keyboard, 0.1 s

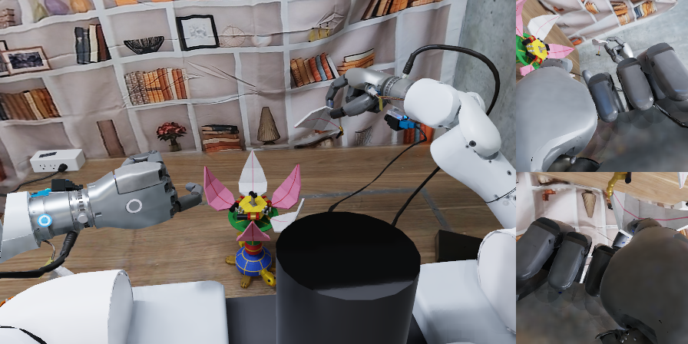R 148 428 805, -56 80 24, -11 21 -97, 2, tips -26 -166 220, -24 -173 221, -7 -148 128, 12 -151 122, 32 -151 116. L -126 430 537, 23 33 92, 91 -42 -8, 21, tips -39 153 229, -39 181 229, -12 147 136, 10 150 133, 29 151 125. Camera 813, 0 59 81, 100 0 0

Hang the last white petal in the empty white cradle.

R> a14 r8 s5 q2 x2 L> a3 r3 i1 j3 z3
